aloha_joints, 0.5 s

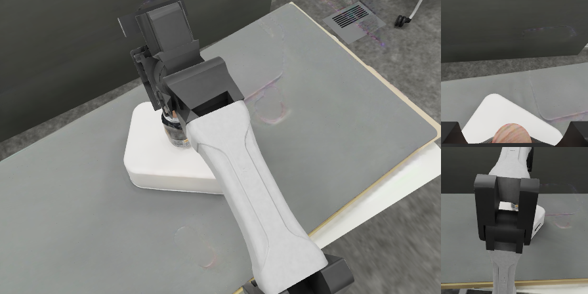R joints -28 107 119 -53 0 0, 424 -223 279, 67 -35 -66, -47 -88 0, 41. Camera 149 -1 759, 25 -34 -91, -81 -58 -1
[-0.485, 1.866, 2.085, -0.931, 0.000, 0.005, 0.56]

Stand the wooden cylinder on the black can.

[-0.487, 1.834, 2.030, -0.912, -0.006, 0.000, 0.49]
